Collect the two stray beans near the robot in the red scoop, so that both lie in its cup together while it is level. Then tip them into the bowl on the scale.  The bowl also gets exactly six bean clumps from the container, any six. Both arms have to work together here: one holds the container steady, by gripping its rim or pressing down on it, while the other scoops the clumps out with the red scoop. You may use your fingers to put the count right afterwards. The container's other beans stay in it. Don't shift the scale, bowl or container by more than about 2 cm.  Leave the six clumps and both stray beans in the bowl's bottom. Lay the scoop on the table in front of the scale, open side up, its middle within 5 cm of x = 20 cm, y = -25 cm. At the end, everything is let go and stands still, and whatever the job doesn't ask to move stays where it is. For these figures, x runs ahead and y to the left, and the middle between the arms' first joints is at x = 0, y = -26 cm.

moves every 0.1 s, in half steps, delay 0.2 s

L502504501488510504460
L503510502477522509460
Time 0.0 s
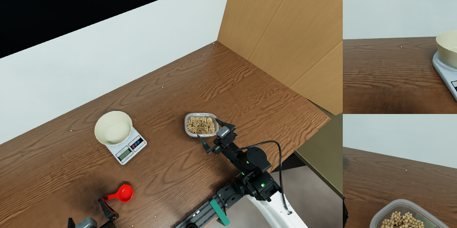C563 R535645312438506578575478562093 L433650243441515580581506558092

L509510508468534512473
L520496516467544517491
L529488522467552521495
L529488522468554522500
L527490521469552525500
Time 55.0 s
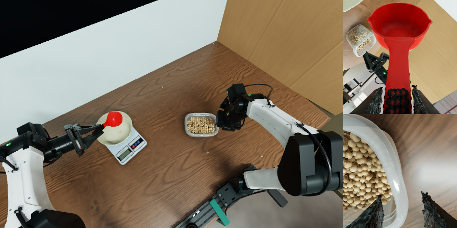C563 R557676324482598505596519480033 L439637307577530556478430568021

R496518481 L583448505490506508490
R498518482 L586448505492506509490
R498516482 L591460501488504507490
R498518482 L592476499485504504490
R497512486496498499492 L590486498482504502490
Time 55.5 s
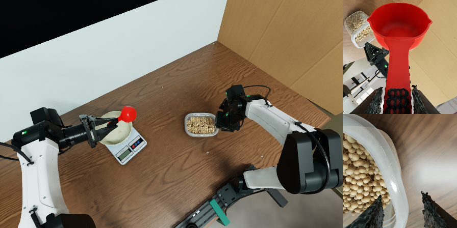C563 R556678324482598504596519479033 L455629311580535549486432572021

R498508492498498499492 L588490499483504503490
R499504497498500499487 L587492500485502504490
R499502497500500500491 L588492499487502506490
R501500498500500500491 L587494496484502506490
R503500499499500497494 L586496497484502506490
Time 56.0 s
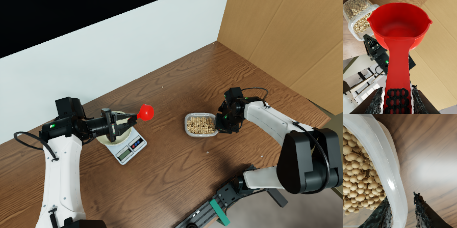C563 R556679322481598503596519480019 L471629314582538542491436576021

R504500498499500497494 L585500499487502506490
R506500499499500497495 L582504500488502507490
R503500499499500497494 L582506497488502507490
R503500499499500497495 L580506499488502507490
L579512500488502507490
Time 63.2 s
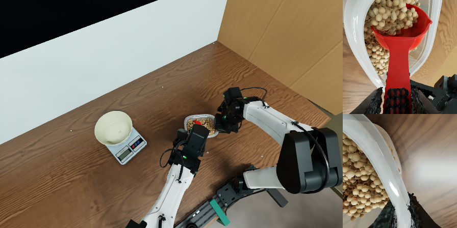C563 R555679322482598502597518481012 L535666312539568561504432573021

L496500502
L496500502
L496500502
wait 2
L504506501504500515490
L510512499509502530490
L513516499513504545490
L516520501516506552490
R506500502 L516520501519512551490
R506500502 L516518501519518551490
R506500502 L513514499521522551490
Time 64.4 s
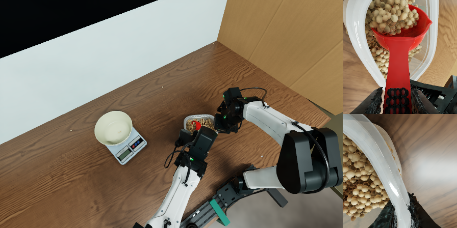C563 R555679321481598502596519481012 L535666310528572564519431569021

R506500502 L513510499520526552490
R508500503 L511512495522528553490
R508500503 L509512494522528553490
R508500503 L506516492520530552490
R508500503 L504512491521532551490
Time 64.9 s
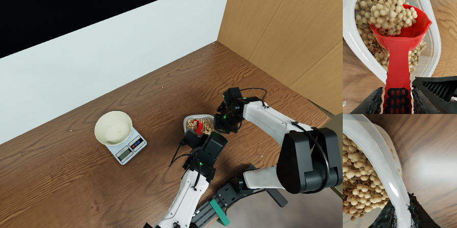C563 R554679321480598501596520480012 L537668308518571568547433557021

R506500502 L509512489519538547490
R506500502 L518510483517544543490
R506500502 L519506482515546542490
R504500501 L521500480515546539490
R504500501 L522498481515546539490
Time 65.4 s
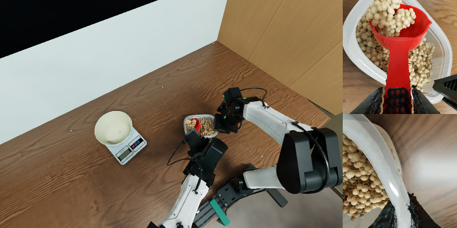C563 R555679321481598502596519480012 L534670308510566574573445539021

R504500501 L524494482518548538490
R504500501 L523488487518548538490
L526482491518548538490
L526470501515544539490
L527460511515542539490
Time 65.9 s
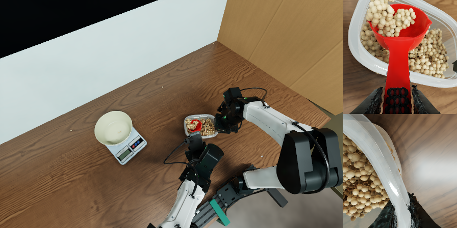C563 R555679321482598502596518480012 L531673305511563577593467514021

L529450517517542540490
L534442525518542538490
L538434530519542537490
R496500499 L543428533522544536490
R496500499 L550434526519536522490
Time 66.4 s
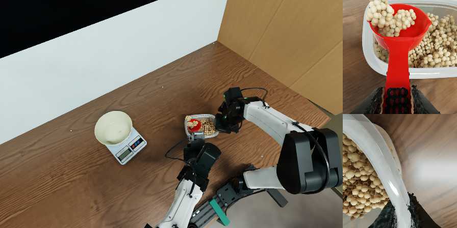C563 R556679322483598502596517480012 L527672306506564576600494498021

R496500499 L555444515513530509490
R496500499 L558452510511524498490
R496500499 L560452511511520491490
R496500499 L560452511511518488490
R496500499 L560452511511518488490
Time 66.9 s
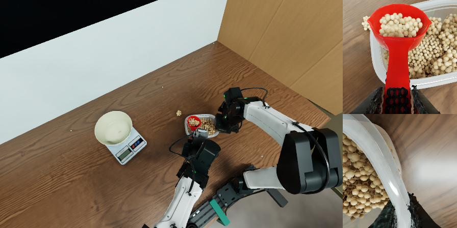C563 R556679322483598502596517480012 L526670309502563578598512487021

R496500499 L553460507508516488490
R496500499 L543474500505514489490
R496500499 L531484497503510492490
L518490498502506494490
L507490500
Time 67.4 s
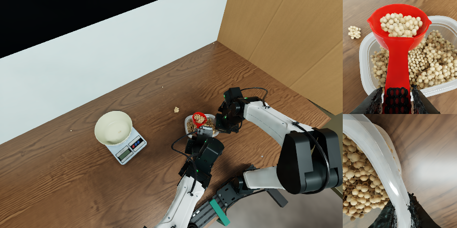C563 R556679322483598502596517480012 L531665310510560579598508481021

L502492501
L500494500
hold
hold
hold
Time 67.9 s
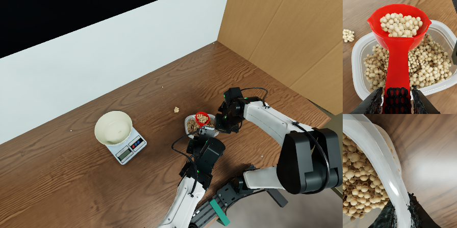C563 R556679322483598502596517480012 L533664310512559580598507480021

hold
L482502498504498501490
L466502497507498500490
L439510490506498502490
L421522485501498506490
L405528487500498507490
L408528486501500506490
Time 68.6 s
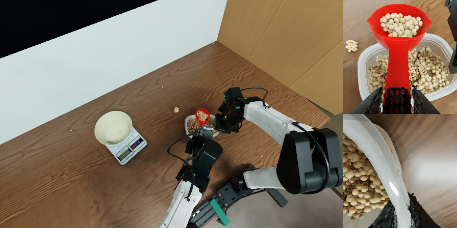C563 R556679322483598502596517480012 L530660311514552584598505481021

L412526484502502504490
L415528484501504506490
L416530482501504506490
L419530481499506504490
L420532480498506503490
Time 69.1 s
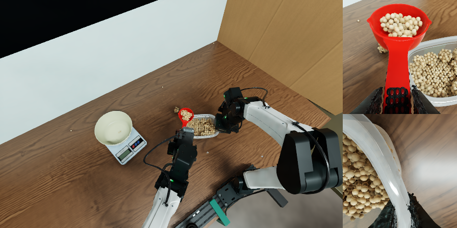C563 R556679322483598502596517480012 L512659310512545588599505484021

L420530480498508503490
L420526480495510504490
L420524480492514502490
L421520481490518501490
L425520479488520499490
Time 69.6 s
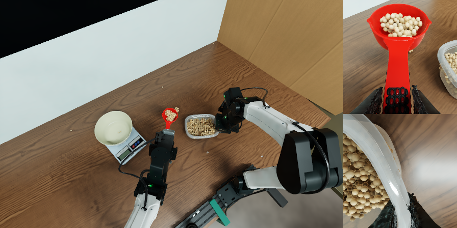C563 R556679322483598502596517480012 L495658309512541590599506484021

L430526475486522500490
L433528474487522498490
L433526474488522499490
L434522477489522498490
L436514481492522497490
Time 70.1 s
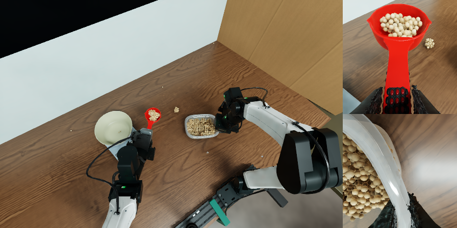C563 R556679322483598502596517480012 L476656308517543589598505479021

L436504488495524497490
L435498493498524496490
L433504491496524495490
L433516491493524496490
L433526491492522494490
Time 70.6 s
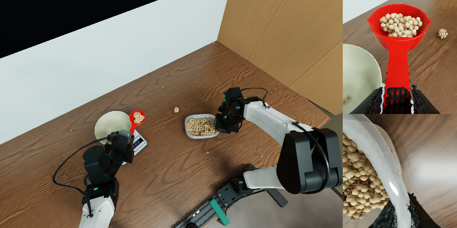C563 R556679322483598502596517480012 L459654306524545586596503472021

L433526491492522494490
L433526491494522494490
L432520490494520508490
L430518489493516522490
L430516489493514536490
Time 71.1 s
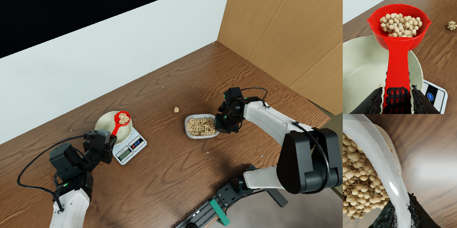C563 R556679322483598502596517480012 L442654305530549582594501465021

L425518493492510545490
L429542491488506550490
L433560491484502552490
L456558490480502552490
L472544491477502549490
